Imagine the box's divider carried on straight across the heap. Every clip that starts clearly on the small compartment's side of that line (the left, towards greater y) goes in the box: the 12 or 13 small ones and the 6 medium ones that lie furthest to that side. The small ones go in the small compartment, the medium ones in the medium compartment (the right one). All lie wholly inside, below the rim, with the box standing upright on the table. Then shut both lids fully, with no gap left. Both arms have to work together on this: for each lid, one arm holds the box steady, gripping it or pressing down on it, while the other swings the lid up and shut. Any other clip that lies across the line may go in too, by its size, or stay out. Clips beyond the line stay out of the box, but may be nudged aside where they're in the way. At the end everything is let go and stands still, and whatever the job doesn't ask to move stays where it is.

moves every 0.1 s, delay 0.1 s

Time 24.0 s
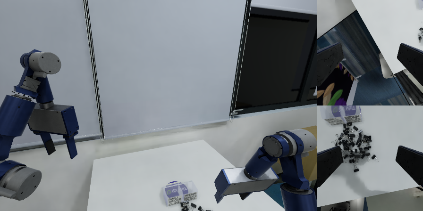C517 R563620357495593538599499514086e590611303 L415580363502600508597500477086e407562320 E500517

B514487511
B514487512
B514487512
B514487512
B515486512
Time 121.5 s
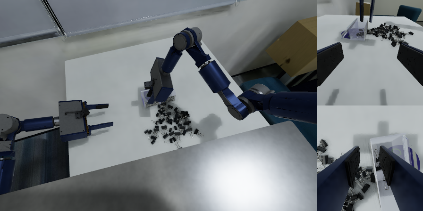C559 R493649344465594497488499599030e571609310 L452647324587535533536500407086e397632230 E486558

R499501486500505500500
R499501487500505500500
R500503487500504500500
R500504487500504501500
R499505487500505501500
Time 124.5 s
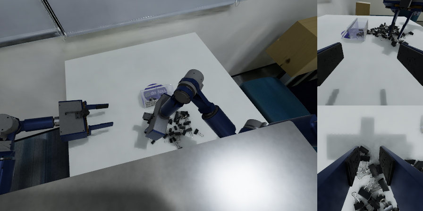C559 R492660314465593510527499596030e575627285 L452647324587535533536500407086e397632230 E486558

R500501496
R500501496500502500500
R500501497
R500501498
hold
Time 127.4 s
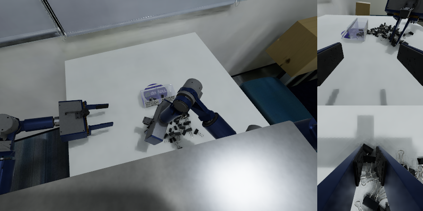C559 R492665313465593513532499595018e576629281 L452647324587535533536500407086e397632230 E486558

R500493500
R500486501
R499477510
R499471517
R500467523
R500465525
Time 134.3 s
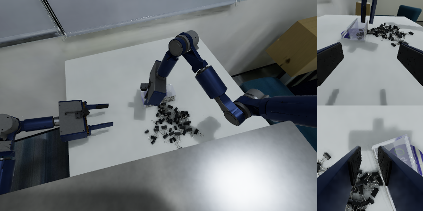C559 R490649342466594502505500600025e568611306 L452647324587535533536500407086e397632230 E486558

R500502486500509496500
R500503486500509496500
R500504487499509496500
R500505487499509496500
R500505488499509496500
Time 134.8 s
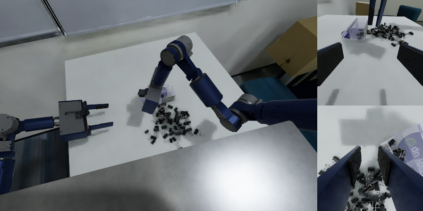C559 R490651335474596507523499597025e564613302 L452647324587535533536500407086e397632230 E486558

R500506488499509496500
R500506487499510496500
R500506487499509496500
R499505487499509496500
R499505487498509497500
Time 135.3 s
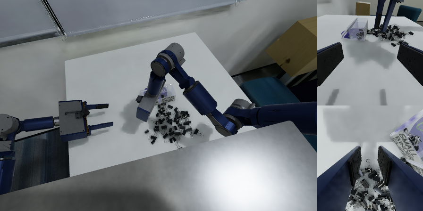C559 R490654328482598509540499592025e559614297 L452647324587535533536500407086e397632230 E486558

R500506487498509497500
R501506488498510496500
R500505488498509497500
R499503493499505498500
R500503493499505498500
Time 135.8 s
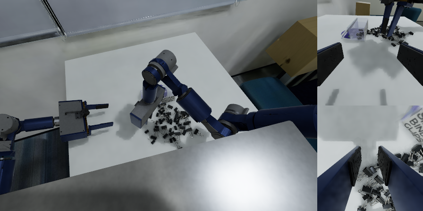C559 R490657322489599508555499584025e555615293 L452647324587535533536500407086e397632230 E486558

R500504492498506498500
R500504492498505498500
R500503492499505498500
R500503493499506498500
R500503493498505498500
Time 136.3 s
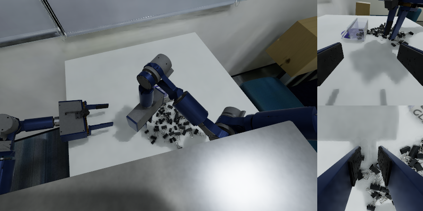C559 R490659318494600506563499578025e553615290 L452647324587535533536500407086e397632230 E486558

R500502494498504499500
R500502495499504499500
R500502495499504499500
R500502496499503499500
R500502496499503499500
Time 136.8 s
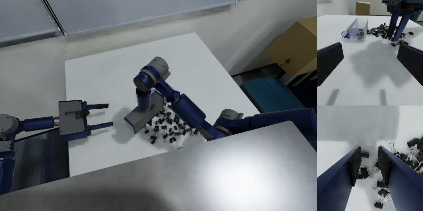C559 R490660316496600504568499573025e551615288 L452647324587535533536500407086e397632230 E486558

R500501496499503499500
R500501496499503499500
R500502496499503499500
R500502496499503499500
R500501496499503499500
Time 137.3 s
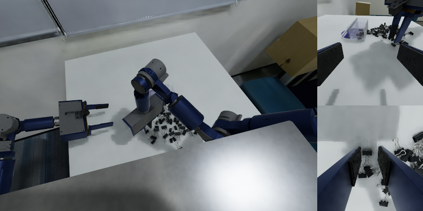C559 R490661313498600503572499569025e550614287 L452647324587535533536500407086e397632230 E486558

R500501496499503499500
R500502496499503499500
R500502496499503499500
R500501497
hold
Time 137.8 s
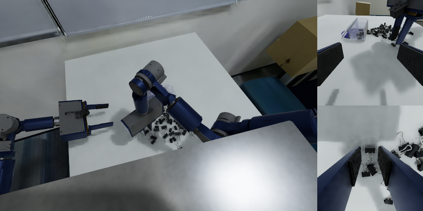C559 R490662312500600501576499565025e549614285 L452647324587535533536500407086e397632230 E486558

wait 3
R500501501
R499502503
R499502503500501500500
R499502503
R499501502
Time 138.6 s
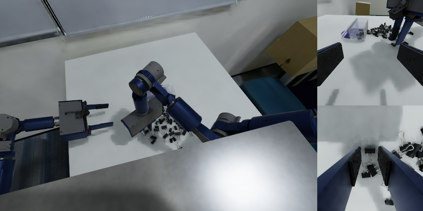C559 R490663312501600500576499564025e549614285 L452647324587535533536500407086e397632230 E486558

R499502501
R500504500
R500504500
R500504501
R500504500
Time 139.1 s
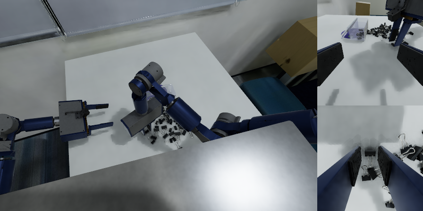C559 R489664312500600501577499564025e548614285 L452647324587535533536500407086e397632230 E486558

R500504500
R500504500
R500505500
R500503500
hold
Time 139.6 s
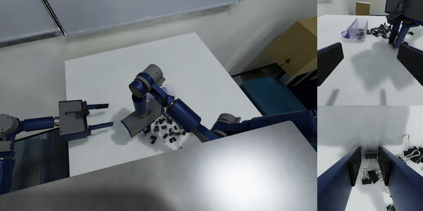C559 R489666312500600500577500564025e549615285 L452647324587535533536500407086e397632230 E486558

hold
hold
R501500500500500500483
R500499500500500500483
R500500500500500500492
R500500500500500500492
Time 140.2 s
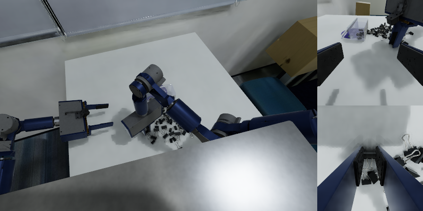C559 R489666312500600500577500564017e549615285 L452647324587535533536500407086e397632230 E486558

R500500500500500500492
R500493501
R500486501
R500477509
R501471516
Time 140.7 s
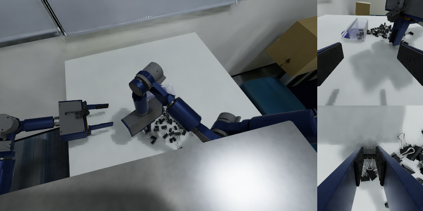C559 R490663313501600500577499564017e548614286 L452647324587535533536500407086e397632230 E486558

R502468522
R502466525
R500479515
R500494504
hold
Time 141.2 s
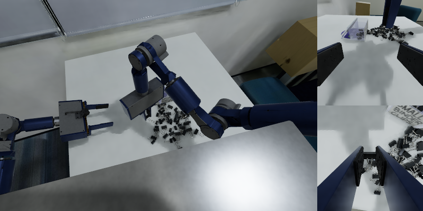C559 R490649323500600501577499563017e545606294 L452647324587535533536500407086e397632230 E486558

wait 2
R500498505501502501490
R501495511501504501490
R501497508
R501499508501503501490
R502500512502504501490
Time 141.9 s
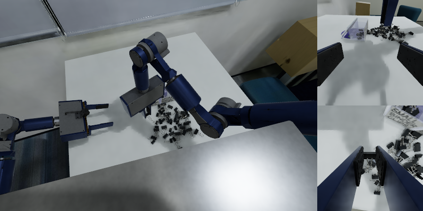C559 R490648325499600502579500561017e545606295 L452647324587535533536500407086e397632230 E486558

R502500514502504501490
R502500515502504501490
R502500515502504501490
R502499514502504501490
R502500514501504501490
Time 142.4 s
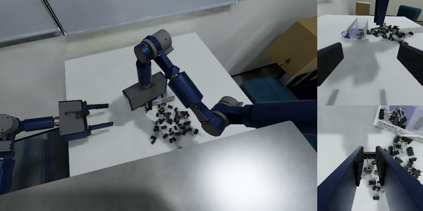C559 R491648332497600505583499555017e546605296 L452647324587535533536500407086e397632230 E486558

R502500514501504501490
R502500514502504501490
R502500514502504501490
R502499515502504501490
R502499515502504501490
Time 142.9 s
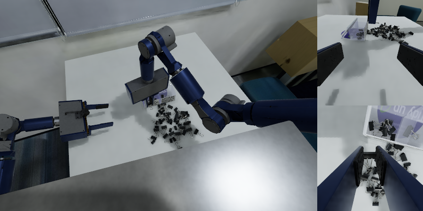C559 R492648339496600508587499549017e547605298 L452647324587535533536500407086e397632230 E486558

R503500515502504501490
R503500514502504501490
R502500514502504501490
R502500514501504501490
R502500514501504501490
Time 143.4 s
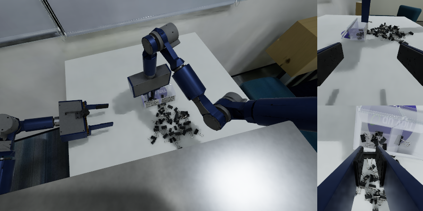C559 R494648347495599512590500543017e548604300 L452647324587535533536500407086e397632230 E486558

R502500514502504501490
R502499514502504501490
R502499514502504500490
R502502513502504500490
R502505512502504501490
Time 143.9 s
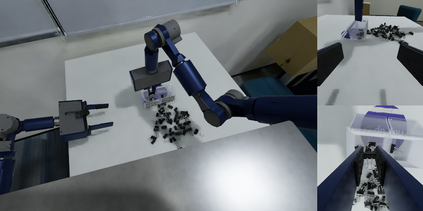C559 R494648354495599515593499536017e549603302 L452647324587535533536500407086e397632230 E486558

R501510507
R500513502
R501514500
R501513500
R500508500
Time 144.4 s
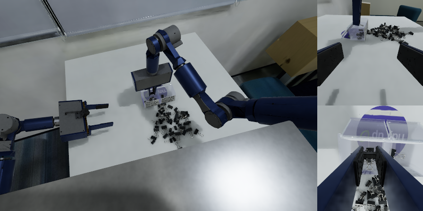C559 R495654357494598517594500533017e550604301 L452647324587535533536500407086e397632230 E486558

R500506500
R500507501
R500507500
R501506500
R501503500500500500514
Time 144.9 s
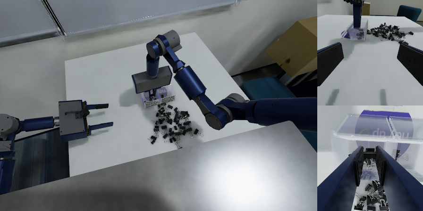C559 R495657357494598517594500533017e550605301 L452647324587535533536500407086e397632230 E486558

R500500500500500500507
hold
hold
hold
hold
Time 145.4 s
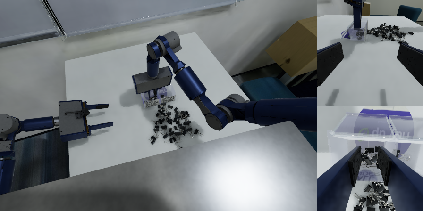C559 R495658357494598517594500533025e550606300 L452647324587535533536500407086e397632230 E486558

hold
R500491500
R500482500
R500478501
R500478500
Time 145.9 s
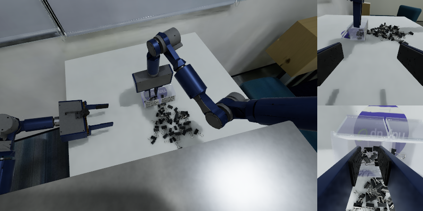C559 R496654357495598517594499533025e550605301 L452647324587535533536500407086e397632230 E486558

R499487500
R499496500
hold
hold
R501500495500502500510
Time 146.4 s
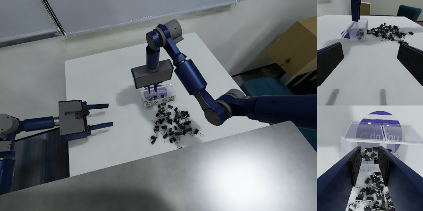C559 R495649358495598518594499533025e549603302 L452647324587535533536500407086e397632230 E486558

R502500489501503500510
R502500486502503500500
R502501485502503501500
R502501486502504501500
R502501486501504500500
